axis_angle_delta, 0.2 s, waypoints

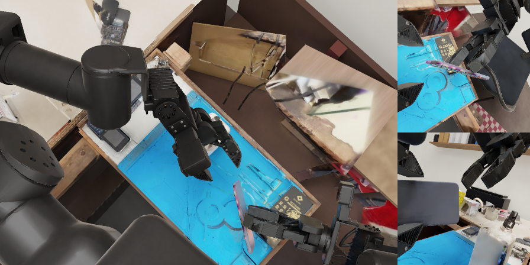R 231 -56 178, -46 88 -14, 30 1 -95, 71. L 259 49 232, -2 -64 -76, -92 32 -25, 59. Camera 174 33 1129, 12 11 -99, 70 -72 0

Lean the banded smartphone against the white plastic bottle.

right position: 0.0 0.0 0.0; rotation: 0.25 -0.74 0.63 0.3; gripper: 5.2
left position: -0.4 -3.7 -1.1; rotation: 0.20 -0.10 -0.97 12.1; gripper: 3.7
